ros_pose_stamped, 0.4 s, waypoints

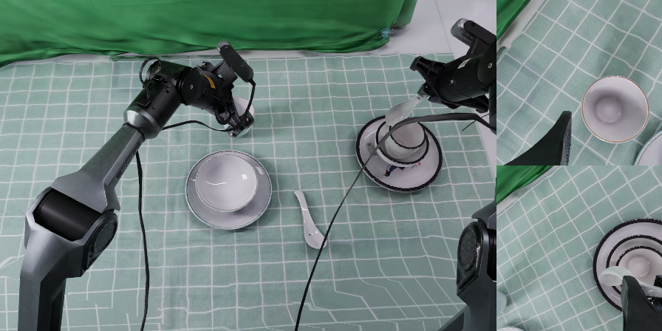R 451 -355 224, 43 7 -90, -44 -85 -28, 16. L 486 -2 134, 38 -40 -83, -82 -57 -10, 97. Camera -12 -10 885, 43 -3 -90, -1 -100 2
right_pose: {position: {x: 0.4512, y: -0.3551, z: 0.2244}, orientation: {x: -0.941, y: 0.254, z: -0.205, w: 0.092}}
right_gripper: {position: 0.0159}
left_pose: {position: {x: 0.4864, y: -0.0023, z: 0.1339}, orientation: {x: 0.843, y: -0.455, z: 0.273, w: 0.090}}
left_gripper: {position: 0.0974}

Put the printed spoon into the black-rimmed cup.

right_pose: {position: {x: 0.4469, y: -0.3742, z: 0.2286}, orientation: {x: -0.946, y: 0.231, z: -0.219, w: 0.059}}
right_gripper: {position: 0.0000}
left_pose: {position: {x: 0.4840, y: 0.0155, z: 0.1302}, orientation: {x: 0.850, y: -0.454, z: 0.241, w: 0.115}}
left_gripper: {position: 0.0981}
